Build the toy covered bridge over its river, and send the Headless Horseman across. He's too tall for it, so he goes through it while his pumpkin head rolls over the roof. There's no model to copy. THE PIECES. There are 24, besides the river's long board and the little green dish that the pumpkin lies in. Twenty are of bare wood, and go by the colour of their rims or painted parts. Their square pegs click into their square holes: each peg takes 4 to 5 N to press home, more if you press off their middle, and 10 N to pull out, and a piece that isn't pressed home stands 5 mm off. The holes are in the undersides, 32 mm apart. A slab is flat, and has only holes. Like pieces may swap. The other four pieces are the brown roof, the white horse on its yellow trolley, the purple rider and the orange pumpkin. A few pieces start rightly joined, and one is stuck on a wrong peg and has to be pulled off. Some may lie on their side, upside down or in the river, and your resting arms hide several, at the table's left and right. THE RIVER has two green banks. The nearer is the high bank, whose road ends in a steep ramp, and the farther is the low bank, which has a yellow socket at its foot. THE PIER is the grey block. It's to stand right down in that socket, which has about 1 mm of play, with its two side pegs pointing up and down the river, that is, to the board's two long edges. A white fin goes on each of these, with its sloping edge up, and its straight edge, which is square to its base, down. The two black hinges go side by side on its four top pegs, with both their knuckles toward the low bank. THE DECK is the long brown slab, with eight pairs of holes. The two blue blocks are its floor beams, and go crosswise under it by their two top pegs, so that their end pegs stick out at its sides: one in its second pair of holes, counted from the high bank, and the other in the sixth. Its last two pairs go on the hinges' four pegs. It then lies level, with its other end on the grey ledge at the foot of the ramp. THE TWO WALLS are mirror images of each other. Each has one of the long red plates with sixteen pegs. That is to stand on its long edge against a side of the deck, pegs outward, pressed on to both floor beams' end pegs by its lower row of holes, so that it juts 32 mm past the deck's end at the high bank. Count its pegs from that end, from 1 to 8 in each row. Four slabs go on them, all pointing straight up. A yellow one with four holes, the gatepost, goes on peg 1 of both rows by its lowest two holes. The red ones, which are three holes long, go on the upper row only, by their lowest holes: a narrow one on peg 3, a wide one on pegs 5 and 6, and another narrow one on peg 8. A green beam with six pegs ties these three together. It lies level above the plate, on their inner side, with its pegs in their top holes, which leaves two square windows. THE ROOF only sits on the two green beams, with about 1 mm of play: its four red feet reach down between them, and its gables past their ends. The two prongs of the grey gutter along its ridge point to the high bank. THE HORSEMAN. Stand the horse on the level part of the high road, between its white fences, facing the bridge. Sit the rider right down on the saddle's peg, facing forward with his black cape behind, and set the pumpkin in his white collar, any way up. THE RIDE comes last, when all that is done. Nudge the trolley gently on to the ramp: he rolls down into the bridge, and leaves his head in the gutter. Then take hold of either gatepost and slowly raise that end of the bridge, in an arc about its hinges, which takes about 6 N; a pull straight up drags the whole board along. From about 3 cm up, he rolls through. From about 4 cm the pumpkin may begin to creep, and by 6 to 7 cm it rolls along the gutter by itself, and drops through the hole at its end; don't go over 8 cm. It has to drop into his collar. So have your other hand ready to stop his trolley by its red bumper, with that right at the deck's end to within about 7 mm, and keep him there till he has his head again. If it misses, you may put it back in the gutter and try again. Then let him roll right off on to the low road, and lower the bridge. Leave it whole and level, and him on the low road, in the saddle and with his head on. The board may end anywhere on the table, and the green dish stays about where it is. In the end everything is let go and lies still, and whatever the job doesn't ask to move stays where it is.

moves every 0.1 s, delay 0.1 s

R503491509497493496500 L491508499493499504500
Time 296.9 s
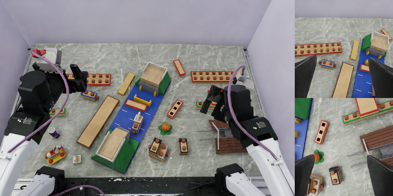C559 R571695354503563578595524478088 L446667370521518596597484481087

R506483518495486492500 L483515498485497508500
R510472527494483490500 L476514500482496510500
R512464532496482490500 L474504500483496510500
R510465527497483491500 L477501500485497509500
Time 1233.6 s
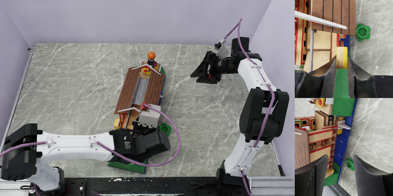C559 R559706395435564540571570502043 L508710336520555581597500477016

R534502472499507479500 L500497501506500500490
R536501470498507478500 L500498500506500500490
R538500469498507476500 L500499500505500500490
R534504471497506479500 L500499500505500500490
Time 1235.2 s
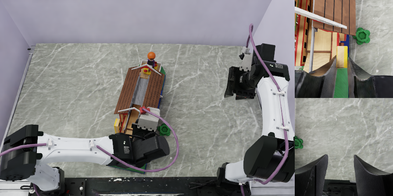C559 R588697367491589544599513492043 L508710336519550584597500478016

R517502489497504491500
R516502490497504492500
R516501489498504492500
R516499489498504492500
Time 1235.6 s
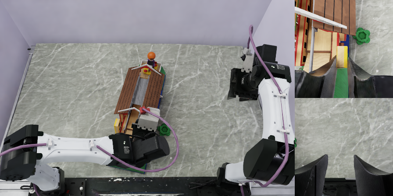C559 R591697366496590543599509492043 L508710336519550584597500478016

R516498488499504491500
R514500490498504492500
R513501492498504494500
R511503494498504495500
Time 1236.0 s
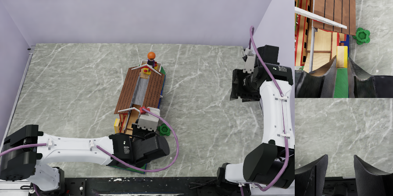C559 R592695364499590544599506492043 L508710336519550584597500478016

R510503495498504496500 L501501498
R510503496498504496500 L500501498
R510503496498504496500 L500501498
R508503497499503496500
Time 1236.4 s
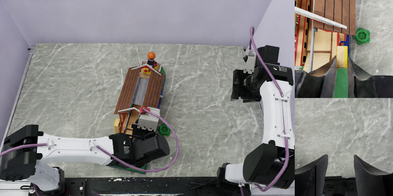C559 R593695363501590543599504490043 L508710336519550584597500478016

R505503497499502497500
R503502498 L501501498
L500501498
L500501498
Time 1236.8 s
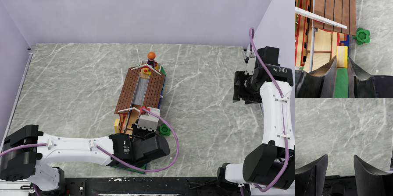C559 R595696362504591542599501489043 L508710336519550585597500478016

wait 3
L500501498
L501501498
L500501498
L500501498
hold
L500501498501502501518
L501501498501502501518
L501501498501502501517
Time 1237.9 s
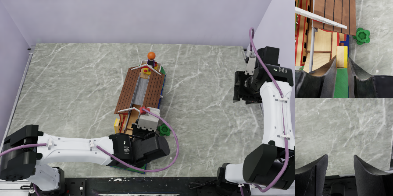C559 R595696362504591542599501489043 L508710336520549585597499478031

L500500498
L499500498
L498500499
hold
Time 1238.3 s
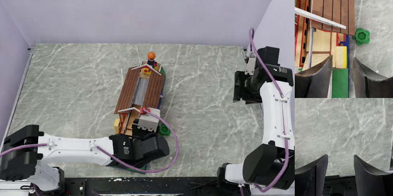C559 R595696362504591542599501489043 L508710337520549585597500477033

L493492494500500503500
L489485488499500505500
L491468487498502503500
L497451489497504499500
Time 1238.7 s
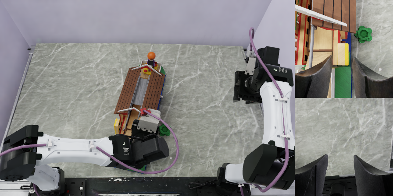C559 R595696363504591542599501489043 L507709334519551584597505475033

L503436504495508491500
L508431515493512487500
L505436526491514487500
L504440532490514488500
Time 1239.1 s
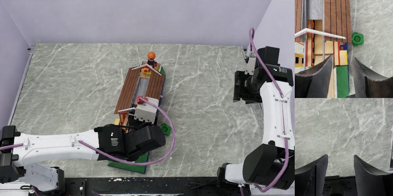C559 R595696363504591542599501489043 L506689340528550582596494472033

L502445534490514491510
L499447534491514494510
L491458529494512497507
L487473524495510500500
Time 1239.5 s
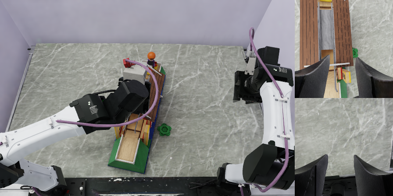C559 R595696363504591542599501489043 L502670355535550579594482469043

L485488519496509503500
L491493512496509503500
L486492509498506503500
L479493508498504503500
